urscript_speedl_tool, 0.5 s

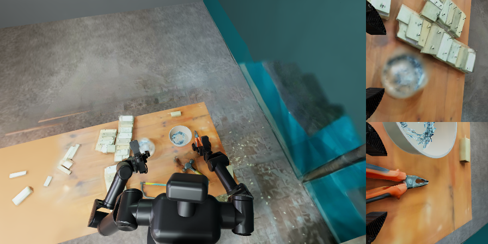R 162 1451 712, -17 64 75, 97 0 22, 88. L -262 1294 541, -22 80 56, 93 0 37, 85. Camera 1473, 2 85 53, 100 -2 0

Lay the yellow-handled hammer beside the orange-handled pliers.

speedl(in_tool([0.026, -0.002, -0.026, 0.01, 0.00, 0.00]), a=5) # right
rq_move(41) # right
speedl(in_tool([0.000, 0.000, 0.000, 0.00, 0.00, 0.00]), a=5) # left
rq_move(48) # left
